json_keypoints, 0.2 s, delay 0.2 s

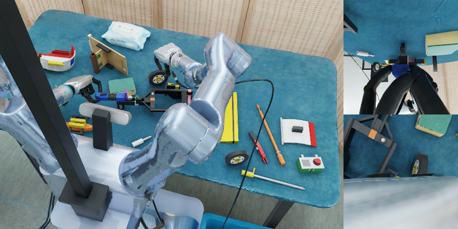R 503 -15 116, -15 22 -96, 70 71 5, 30, tips -8 97 115, -25 120 141, -25 80 84, -39 82 69, -57 80 62. L 356 189 71, 16 -82 -55, 98 18 1, 27, tips 26 93 114, 56 115 139, 46 80 85, 53 84 62, 67 80 48. Camera -353 -277 1058, 57 15 -80, 27 -96 1
{"right": {"points": [521.4, -40.4, 231.4, 485.9, -32.2, 114.4, 520.8, 3.1, 116.8], "thumb": [-7.6, 96.7, 115.1], "index": [-24.9, 119.7, 140.9], "middle": [-24.6, 80.5, 83.6], "ring": [-39.2, 82.0, 69.1], "little": [-56.7, 80.0, 61.6]}, "left": {"points": [337.8, 287.6, 137.6, 379.6, 193.7, 71.4, 333.3, 185.1, 71.1], "thumb": [26.1, 93.4, 114.1], "index": [55.7, 115.4, 139.5], "middle": [46.2, 79.9, 84.7], "ring": [53.1, 84.2, 61.8], "little": [66.8, 80.2, 48.3]}}

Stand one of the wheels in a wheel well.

{"right": {"points": [544.9, -24.7, 222.5, 500.4, -9.8, 108.5, 544.8, 24.4, 109.5], "thumb": [-7.5, 97.0, 114.6], "index": [-24.8, 119.1, 140.7]}, "left": {"points": [338.0, 287.8, 137.7, 366.4, 191.4, 71.4, 346.7, 187.8, 71.3], "thumb": [26.2, 93.3, 114.2], "index": [55.7, 115.1, 139.4]}}
